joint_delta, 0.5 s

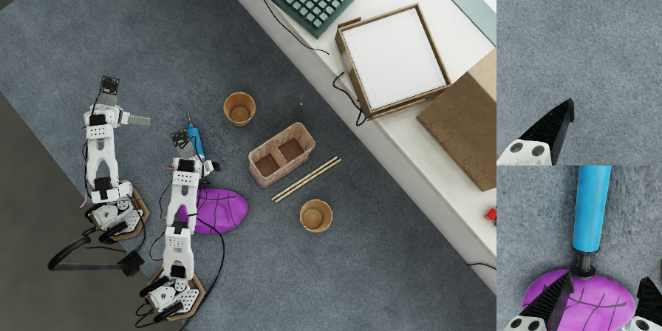R joints -52 37 -46 95 -57, 193 72 66, 4 0 -100, 97 -23 4, 55. L joints -66 -15 21 60 -106, 115 308 90, 20 34 -92, 68 -72 -12, 110. Camera 153 -175 1485, 10 13 -99, 80 -60 0

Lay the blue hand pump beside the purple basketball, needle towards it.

R457578353513398501 L488516482505499500
